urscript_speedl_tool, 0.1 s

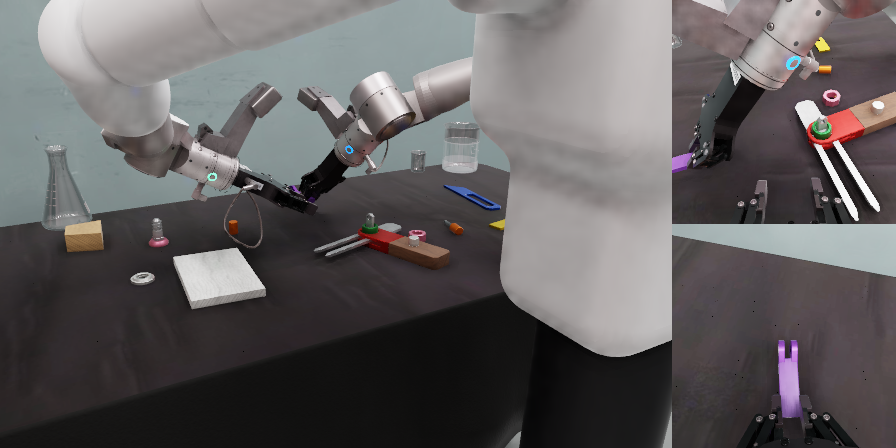R -50 324 1061, -49 72 49, 74 4 68, 18. L -51 296 928, 77 48 42, 45 6 -89, 43. Camera 366, 0 34 94, 100 0 0

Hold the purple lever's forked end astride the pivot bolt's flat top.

speedl(in_tool([-0.049, -0.033, -0.215, 0.41, -0.37, 0.22]), a=5) # right
rq_move(255) # right
speedl(in_tool([0.060, -0.007, -0.005, 0.30, -0.21, 0.83]), a=5) # left
rq_move(181) # left
